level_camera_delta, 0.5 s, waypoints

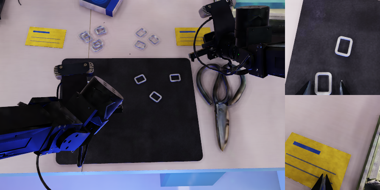R 192 691 512, -30 69 66, 91 0 42, 0. L -98 686 324, -9 78 61, 99 0 15, 32. Camera 703, 4 89 46, 100 -5 0

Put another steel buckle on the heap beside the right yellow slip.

R501509494495500499500 L499509498500500501499
